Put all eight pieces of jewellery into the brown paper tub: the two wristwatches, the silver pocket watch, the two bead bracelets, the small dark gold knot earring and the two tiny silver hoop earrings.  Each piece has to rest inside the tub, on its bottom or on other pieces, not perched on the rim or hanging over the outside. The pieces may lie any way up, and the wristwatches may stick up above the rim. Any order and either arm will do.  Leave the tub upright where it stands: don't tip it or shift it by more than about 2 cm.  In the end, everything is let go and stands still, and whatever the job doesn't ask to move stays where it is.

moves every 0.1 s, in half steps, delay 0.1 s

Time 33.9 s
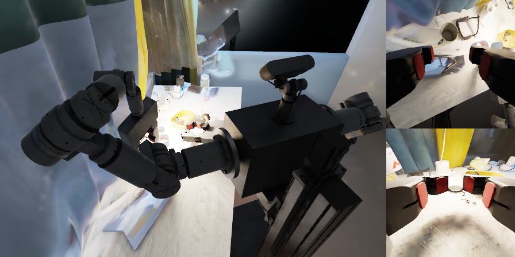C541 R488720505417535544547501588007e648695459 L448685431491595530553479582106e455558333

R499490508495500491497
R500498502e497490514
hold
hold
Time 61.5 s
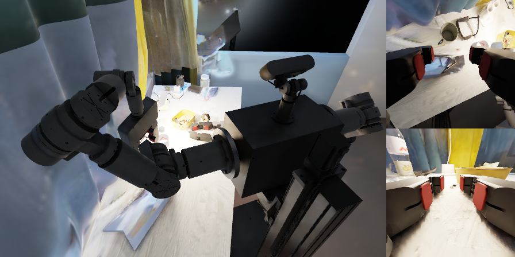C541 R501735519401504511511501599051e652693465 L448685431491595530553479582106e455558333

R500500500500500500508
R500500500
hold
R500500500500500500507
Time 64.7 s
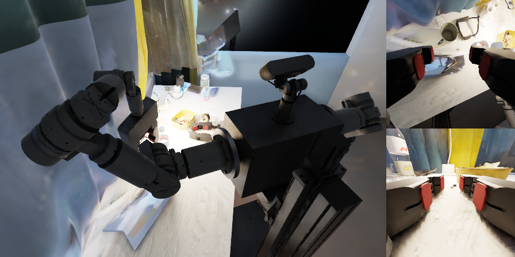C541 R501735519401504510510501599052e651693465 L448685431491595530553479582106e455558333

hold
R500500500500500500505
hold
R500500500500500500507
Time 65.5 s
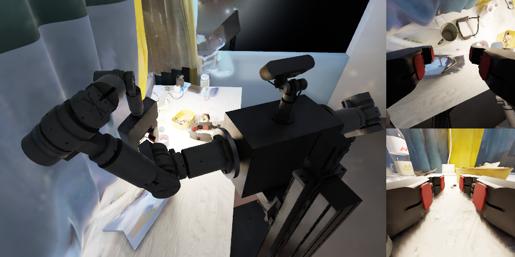C541 R501735519401504510510501599049e651693465 L448685431491595530553479582106e455558333

R500502500500500500511
hold
hold
hold
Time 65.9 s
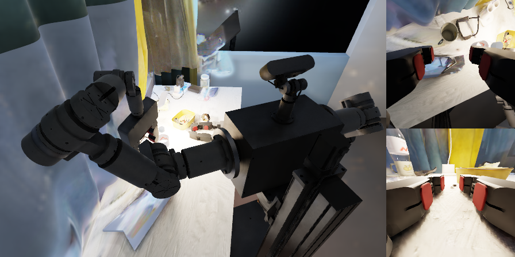C541 R501735519401504510510501599053e651693465 L448685431491595530553479582106e455558333

hold
hold
R500500500500500500505
hold
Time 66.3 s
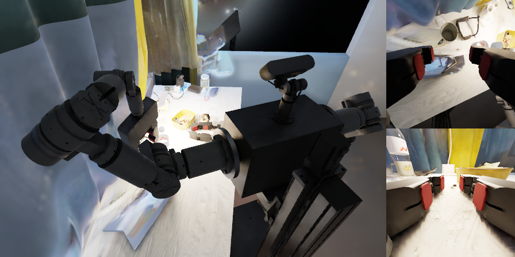C541 R501735519401504510510501599052e651693465 L448685431491595530553479582106e455558333

hold
hold
hold
hold
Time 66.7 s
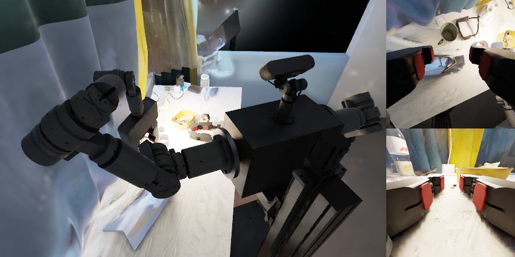C541 R501735519401504510510501599052e651693465 L448685431491595530553479582106e455558333

R500500500500500500505
hold
R500500500500500500507
hold
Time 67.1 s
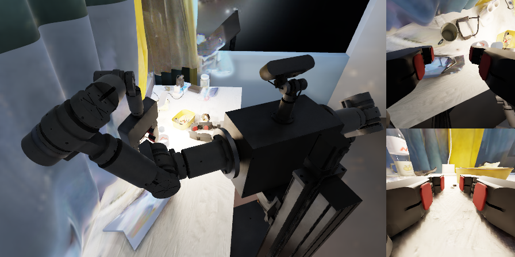C541 R501735519401504510510501599052e651693465 L448685431491595530553479582106e455558333

R500500502500500500505
hold
R500500500500500500505
hold
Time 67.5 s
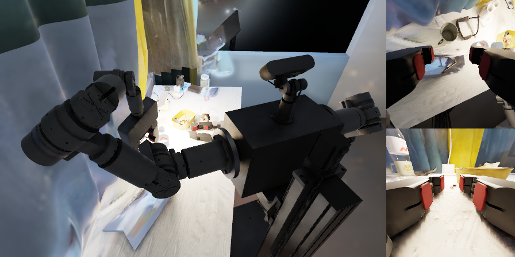C541 R501735519401504510510501599052e650693465 L448685431491595530553479582106e455558333

R498500500500500500506
R498498500500500500460
R498500500500500500460
R500500502500500500496
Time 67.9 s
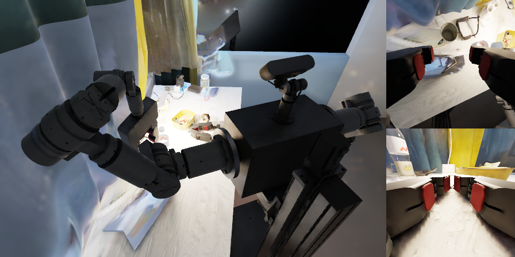C541 R501735519401504510510501599009e650692465 L448685431491595530553479582106e455558333

hold
hold
hold
hold
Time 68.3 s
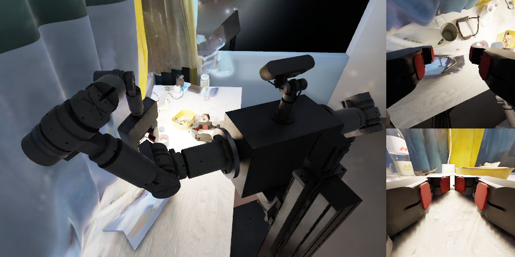C541 R501735519401504510510501599003e651692465 L448685431491595530553479582106e455558333

R500494498
R500488500
R502472502
R500454500
R500454504499500490498
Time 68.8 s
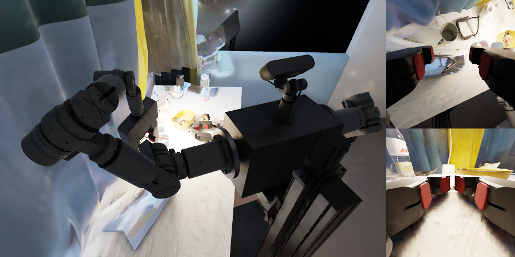C541 R501730519401505510510501600003e658692468 L448685431491595530553479582106e455558333

R499460506498500480498
R501466512499502476498
R501472512499502474498
R499476510499500472498
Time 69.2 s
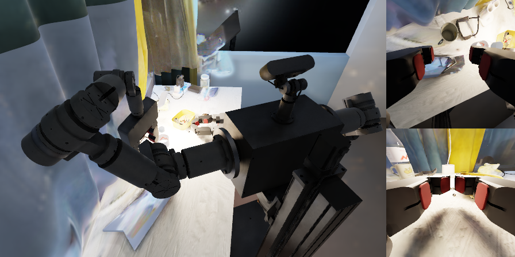C541 R500724519402519510510502599003e668685477 L448685431491595530553479582106e455558333

R497468510499500472498
R499474512499500476498
R499476512500500480498
R497482508501500490498
